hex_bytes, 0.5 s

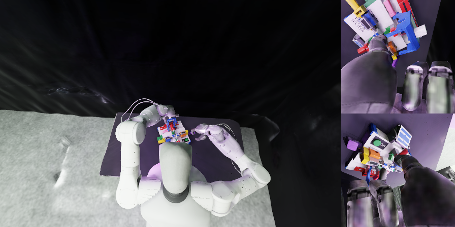R 215 1124 502, -25 96 -9, 33 0 -94, 27, tips -39 -77 199, -35 -110 197, -18 -75 99, 1 -78 91, 19 -87 80. L 24 1081 637, -7 98 20, 80 -6 60, 84, tips -56 50 199, -57 148 200, -17 75 101, 3 76 93, 21 82 84. Camera 1324, 2 85 53, 100 -2 0

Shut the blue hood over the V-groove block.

800800800800800800AF08008008008008008008008008008008008008008008007EF84586E7DF96496E17C800800800800800800800800800800800800800800800
